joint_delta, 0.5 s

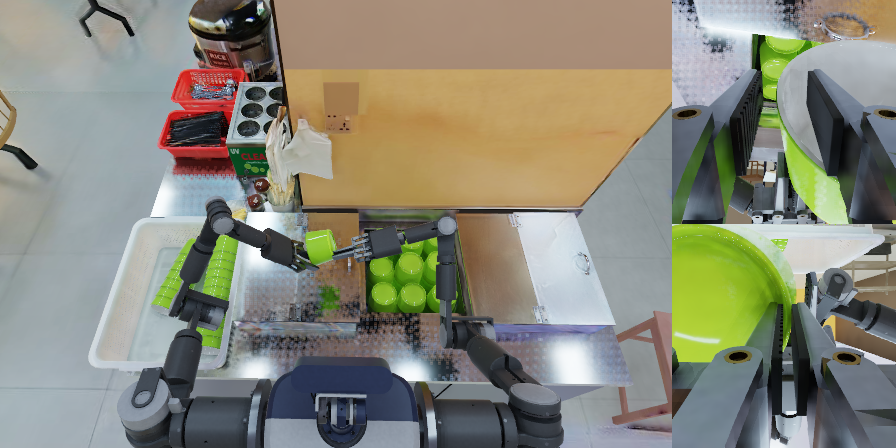R joints -54 94 91 -82 76 106 118, 481 17 325, -14 95 -27, -99 -14 4, 5. L joints 23 83 -59 -84 109 -102 24, 465 91 300, 7 -63 -77, 99 14 -2, 25. Camera -91 -2 1390, 54 2 -84, 1 -100 -1

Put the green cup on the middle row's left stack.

R546455494501477549528495 L511463483488483481524540
